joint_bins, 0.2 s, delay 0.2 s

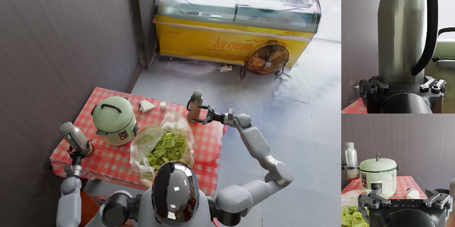R joints -15 33 -26 79 61 -2 -53, 593 -150 320, 37 91 -17, 93 -37 0, 101. L joints 115 -48 -66 -97 -54 -10 13, 444 597 212, 99 10 -9, 11 -99 1, 94. Camera -130 13 1384, 56 0 -83, 0 -100 0

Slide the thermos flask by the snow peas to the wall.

117 127 139 127 125 127 134 255 108 131 142 136 131 133 109 133
